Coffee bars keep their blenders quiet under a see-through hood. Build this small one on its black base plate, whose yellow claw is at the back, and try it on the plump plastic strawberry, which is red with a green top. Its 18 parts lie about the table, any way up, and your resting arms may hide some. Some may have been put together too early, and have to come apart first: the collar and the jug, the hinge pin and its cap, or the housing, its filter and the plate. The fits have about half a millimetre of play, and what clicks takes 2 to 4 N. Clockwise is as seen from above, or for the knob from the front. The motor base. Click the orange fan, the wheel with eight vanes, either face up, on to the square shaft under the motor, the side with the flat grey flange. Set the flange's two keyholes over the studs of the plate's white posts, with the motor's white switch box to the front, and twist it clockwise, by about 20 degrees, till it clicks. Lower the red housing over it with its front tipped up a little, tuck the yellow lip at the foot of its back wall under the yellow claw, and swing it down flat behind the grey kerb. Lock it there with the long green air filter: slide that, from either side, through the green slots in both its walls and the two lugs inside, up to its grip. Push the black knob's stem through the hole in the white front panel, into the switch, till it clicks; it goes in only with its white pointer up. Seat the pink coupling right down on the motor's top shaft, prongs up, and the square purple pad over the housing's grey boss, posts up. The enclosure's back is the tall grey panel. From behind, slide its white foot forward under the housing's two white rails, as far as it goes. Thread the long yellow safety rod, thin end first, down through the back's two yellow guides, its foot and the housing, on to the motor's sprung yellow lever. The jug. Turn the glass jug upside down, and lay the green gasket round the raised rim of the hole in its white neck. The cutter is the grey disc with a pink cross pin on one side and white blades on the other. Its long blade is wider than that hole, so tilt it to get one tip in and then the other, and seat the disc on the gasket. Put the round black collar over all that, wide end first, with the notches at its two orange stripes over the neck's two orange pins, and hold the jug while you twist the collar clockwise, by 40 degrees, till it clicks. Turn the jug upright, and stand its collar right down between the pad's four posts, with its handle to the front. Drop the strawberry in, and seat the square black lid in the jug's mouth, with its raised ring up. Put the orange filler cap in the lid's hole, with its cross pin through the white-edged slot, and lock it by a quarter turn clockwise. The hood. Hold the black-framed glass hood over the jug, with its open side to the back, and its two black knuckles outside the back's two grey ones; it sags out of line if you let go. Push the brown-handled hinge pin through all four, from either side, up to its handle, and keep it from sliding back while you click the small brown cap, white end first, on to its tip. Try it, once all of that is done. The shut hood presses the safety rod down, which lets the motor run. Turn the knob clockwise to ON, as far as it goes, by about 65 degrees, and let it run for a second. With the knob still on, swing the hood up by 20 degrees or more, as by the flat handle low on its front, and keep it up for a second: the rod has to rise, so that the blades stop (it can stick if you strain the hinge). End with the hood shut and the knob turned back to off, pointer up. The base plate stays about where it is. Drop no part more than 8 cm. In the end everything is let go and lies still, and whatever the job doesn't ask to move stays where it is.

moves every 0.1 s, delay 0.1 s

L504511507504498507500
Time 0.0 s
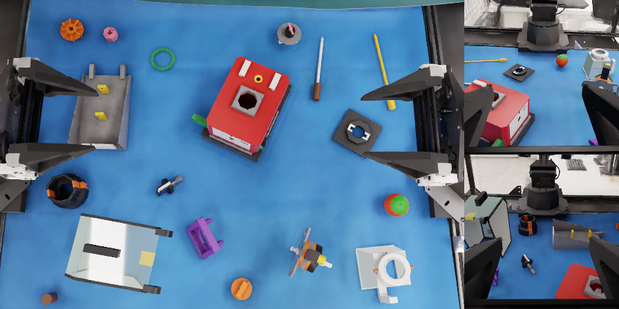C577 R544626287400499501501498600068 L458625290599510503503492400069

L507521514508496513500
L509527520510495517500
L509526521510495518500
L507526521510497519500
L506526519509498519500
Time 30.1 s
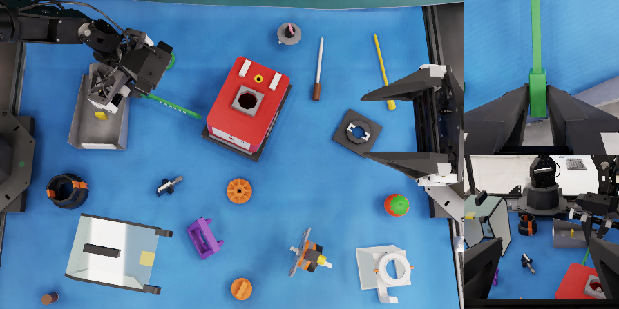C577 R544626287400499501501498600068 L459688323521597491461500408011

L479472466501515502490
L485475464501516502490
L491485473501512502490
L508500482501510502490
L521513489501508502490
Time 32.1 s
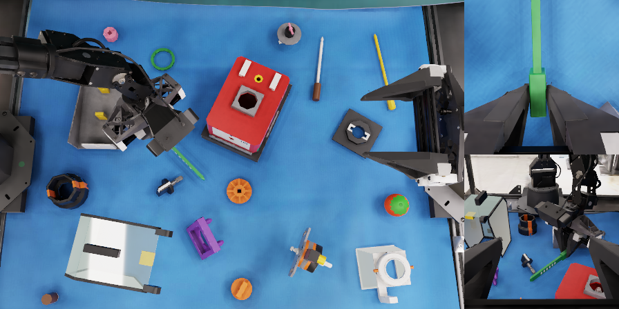C577 R544626287400500501501498600068 L468691304511598486431498428011

L505497501
L504498501
L504498501
L503498501
L502499500
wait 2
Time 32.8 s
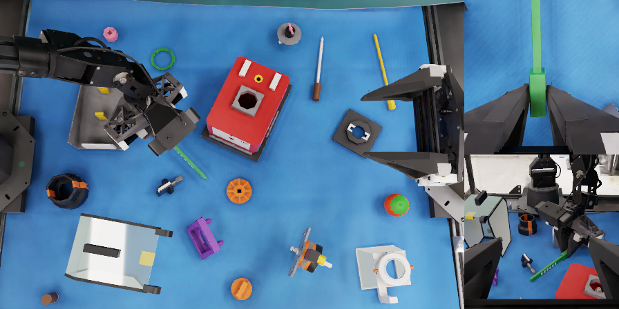C577 R544626287400500501501498600068 L469690305512598487431498428011

L500504501
L500508501
L500507501
L499507502
L498508501499499501490
L498508501
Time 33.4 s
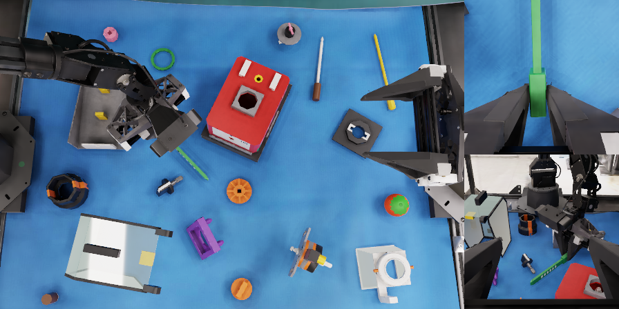C577 R544626287400500501501498600068 L470692305512598487430499428011

L497507501
L497506501
L496507501
L496505501
L496503501
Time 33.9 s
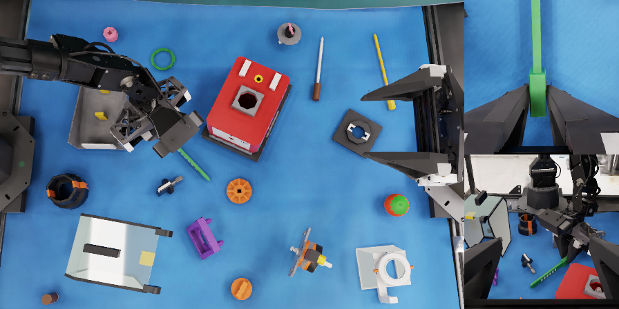C577 R544626287400500501501498600068 L470694305513598487430499428011

L495503501
L495503501
L495503501
L496502501
L497501501
L497501502
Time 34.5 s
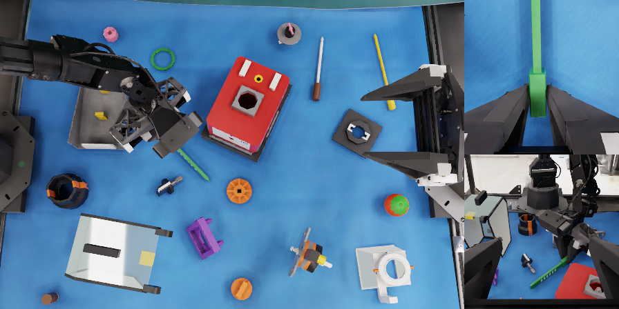C577 R544626287400500501501498600068 L470695305512598486431499428011

L498501501
hold
hold
L499500501500500500514
L499500501500500500512
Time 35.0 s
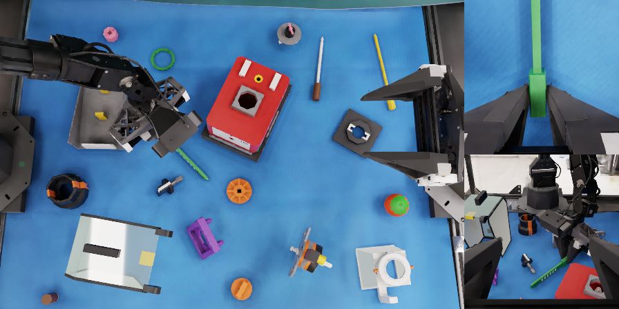C577 R544626287400500501501498600068 L469695305512598486431498428012

L500500500500500500509
hold
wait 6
L499481503
L496463506
L497448507501504498540
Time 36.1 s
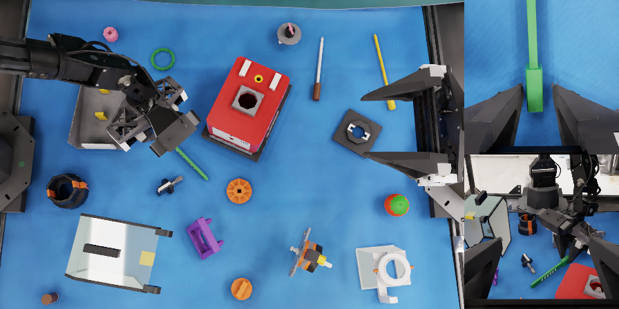C577 R544626287400500501501498600068 L468693305510598486430497428022

L498443508502508498540
L498445506503513498528
L497447504504517497509
L502452505504519497500
L507457506505520498500
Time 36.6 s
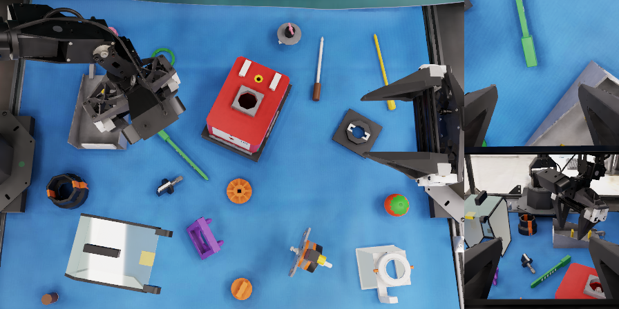C577 R544626287400500501501498600068 L466671306509599486418500443063

L517465508505520498500
L525471509505520498500
L534480509505520499500
L539488509505520500500
L529492506503513500500
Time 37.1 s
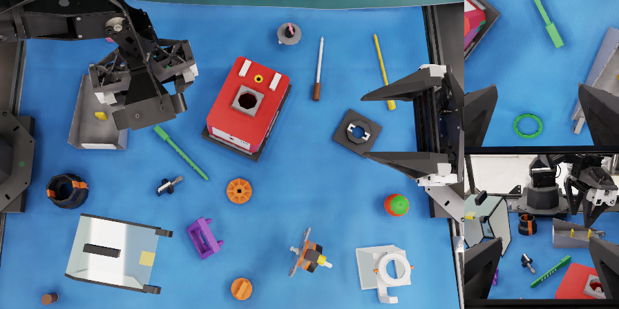C577 R544626287400500501501498600068 L474659310507599491404504471063

L529494505503514500500
L535494507504517499500
L541496507505520499500
L542497505504520500500
L541497504504520500500
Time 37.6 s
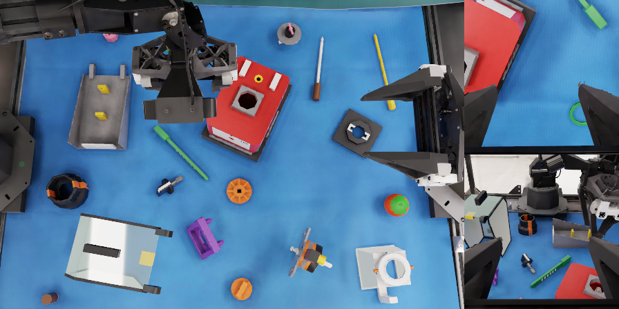C577 R544626287400500501501498600068 L489659313504600494400504497063

L538498503504519500500
L526497502503513499500
L522497501503511499500
L521498501503511499500
L521498500503511499500
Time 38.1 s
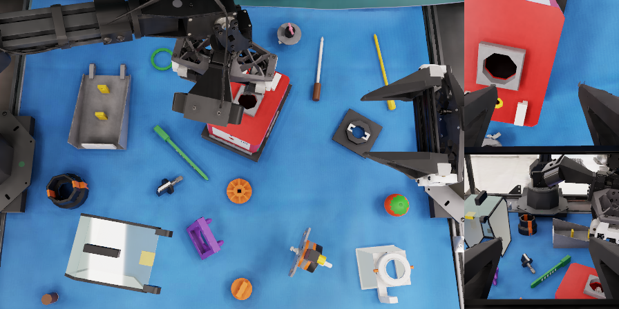C577 R544626287400500501501498600068 L501660315502600497402502521063

L518497499503509499500
L512495499502506499500
L510494498502505499500
L510495499501505499500
L511496499501505499500
